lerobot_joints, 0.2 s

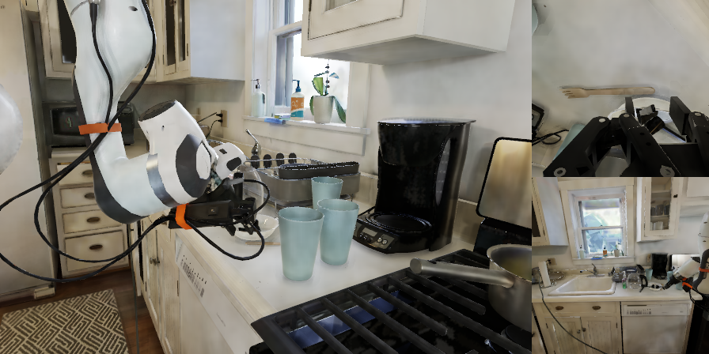R joints -140 -27 131 -153 -25 214 15, 539 -51 51, 61 -10 -79, -14 96 -23, 43. Camera -78 -447 337, 86 47 -21, 48 -88 3
{"j1.pos": -140.5, "j2.pos": -26.6, "j3.pos": 130.7, "j4.pos": -152.9, "j5.pos": -24.9, "j6.pos": 213.6, "j7.pos": 14.8, "grip.pos": 49}

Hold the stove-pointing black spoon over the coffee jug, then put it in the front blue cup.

{"j1.pos": -140.2, "j2.pos": -26.1, "j3.pos": 130.4, "j4.pos": -153.2, "j5.pos": -24.8, "j6.pos": 213.4, "j7.pos": 14.7, "grip.pos": 49}
